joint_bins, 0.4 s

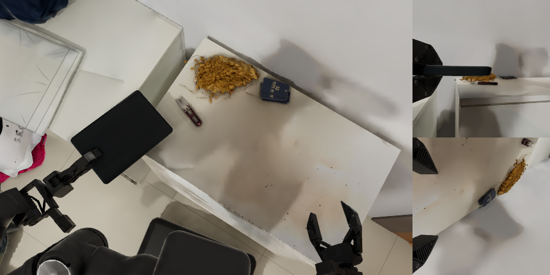R joints 51 -22 -29 -135 8 -11 34, 335 -269 114, 83 45 -34, 55 -57 60, 86. L joints 63 38 35 -100 -66 -41 48, 230 388 65, 88 -47 -3, -2 1 -100, 14. Camera 150 10 1200, 21 9 -97, 38 -93 0

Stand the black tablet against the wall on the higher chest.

123 117 130 151 142 80 120 198 124 148 126 123 123 117 128 0
